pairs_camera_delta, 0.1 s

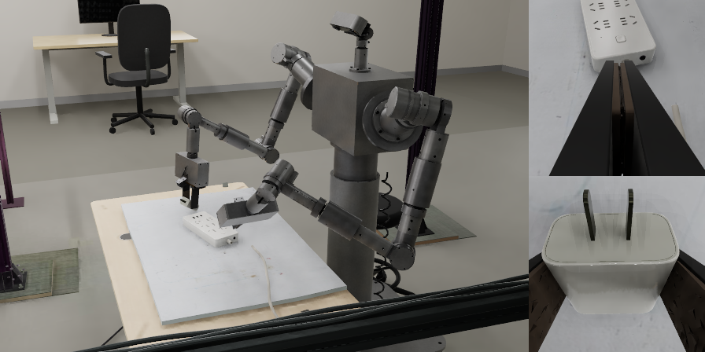R -256 91 2107, -8 96 28, -61 -27 75, 47. L -84 138 1767, -31 33 89, 92 -13 37, 0. Camera 851, 0 -94 -34

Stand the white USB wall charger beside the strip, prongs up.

R: position x=+3 y=+0 z=+1 rotation rx=-5.6 ry=-2.6 rz=+7.0 grip=-44 | L: position x=+1 y=+0 z=+3 rotation rx=+0.2 ry=+0.4 rz=-0.2
